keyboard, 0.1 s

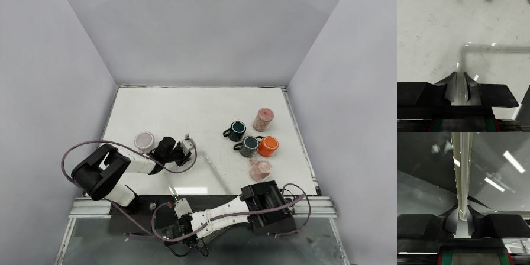R -24 840 5, -6 99 12, 86 -1 51, 19. L -54 834 353, 71 57 41, 51 -1 -86, 18. Camera 858, 0 86 51, 100 0 0

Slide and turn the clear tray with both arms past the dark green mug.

R> d1 r5 s1 x19 L> r6 x18
